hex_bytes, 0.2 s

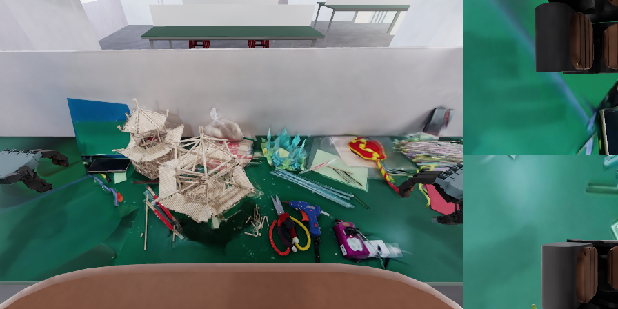R 544 469 274, 0 99 -14, 2 -14 -99, 77, tips -75 -63 116, -94 -151 119, -71 -165 115, -14 -81 61, 5 -92 53. L -603 496 393, 1 100 -3, -33 3 94, 91, tips -76 64 114, -95 166 113, -71 180 110, -12 82 60, 8 91 52. Base. Camera 600, 0 70 72, 100 0 0

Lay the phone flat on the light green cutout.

done
